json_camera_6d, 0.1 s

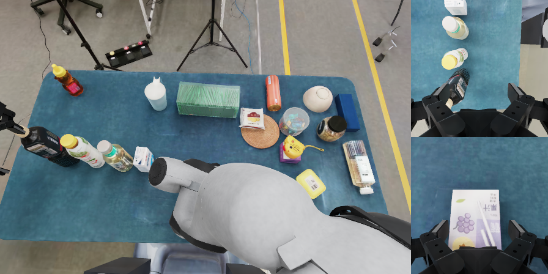R 42 181 806, 49 30 82, 4 93 -36, 85. L -430 31 494, -1 38 93, -7 92 -38, 85. Camera 839, 1 -37 -93
{"right": {"position": [0.042, 0.181, 0.806], "rotation": [0.873, -0.210, -0.440, 0.040, 0.931, -0.364], "gripper": 0.085}, "left": {"position": [-0.430, 0.031, 0.494], "rotation": [0.997, 0.070, -0.013, -0.070, 0.923, -0.378], "gripper": 0.085}}

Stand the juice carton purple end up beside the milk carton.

{"right": {"position": [0.038, 0.178, 0.816], "rotation": [0.873, -0.210, -0.441, 0.039, 0.930, -0.365], "gripper": 0.045}, "left": {"position": [-0.430, 0.031, 0.494], "rotation": [0.997, 0.071, -0.014, -0.071, 0.923, -0.378], "gripper": 0.085}}
